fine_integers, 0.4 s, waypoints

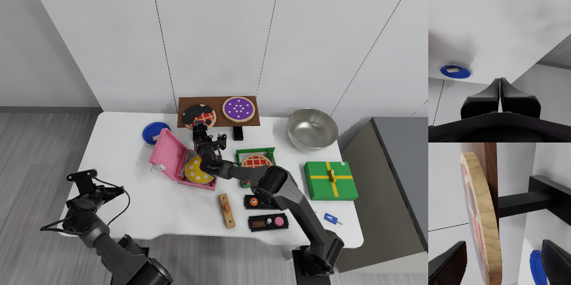R 477 92 143, 93 20 -33, -33 1 -94, 66. L 194 400 201, 62 18 -77, -28 96 0, 0. Camera -131 37 982, 54 -1 -84, -1 -100 0
47661,9171,14285,-15041,13179,-8557,6606,19403,40046,20061,-3408,24224,1305,0

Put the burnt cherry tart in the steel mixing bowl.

48145,7665,16785,-15034,13178,-8577,5700,19317,40040,19954,-3403,24235,1345,0
